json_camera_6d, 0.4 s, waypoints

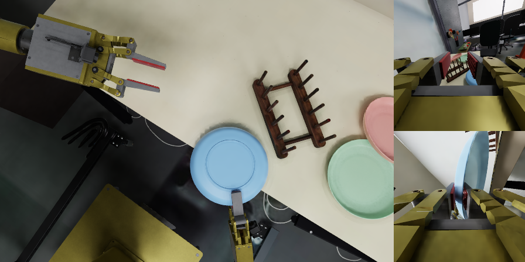R 91 150 656, -14 -92 -37, -9 -36 93, 11. L -74 -94 485, 96 25 9, -26 97 2, 32. Camera 717, 0 -20 -98
{"right": {"position": [0.091, 0.150, 0.656], "rotation": [0.987, -0.158, 0.030, -0.086, -0.362, 0.928], "gripper": 0.011}, "left": {"position": [-0.074, -0.094, 0.485], "rotation": [0.079, 0.041, -0.996, -0.256, 0.967, 0.019], "gripper": 0.032}}

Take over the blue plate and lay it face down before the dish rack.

{"right": {"position": [0.087, 0.155, 0.676], "rotation": [0.987, -0.158, 0.032, -0.087, -0.356, 0.930], "gripper": 0.000}, "left": {"position": [-0.073, -0.094, 0.484], "rotation": [0.080, 0.040, -0.996, -0.254, 0.967, 0.019], "gripper": 0.034}}
